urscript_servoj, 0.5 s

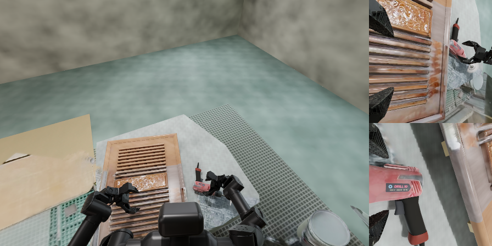R joints -29 -29 37 -62 2 11 55, 500 -166 37, 20 60 -78, 95 -31 0, 95. L joints 22 54 17 -132 6 36 -73, 322 245 252, 14 -61 -78, -98 -21 0, 95. Camera -106 -18 1414, 68 -1 -73, -2 -100 0
servoj([-0.5147, -0.5044, 0.6385, -1.0819, 0.0375, 0.1951, 0.9563]) # right
rq_move(0) # right
servoj([0.3922, 0.9377, 0.2924, -2.3123, 0.1122, 0.6211, -1.2792]) # left
rq_move(0) # left

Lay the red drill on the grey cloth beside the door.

servoj([-0.4248, -0.7023, 0.5470, -1.4572, -0.0383, 0.4096, 1.0432]) # right
rq_move(1) # right
rq_move(1) # left
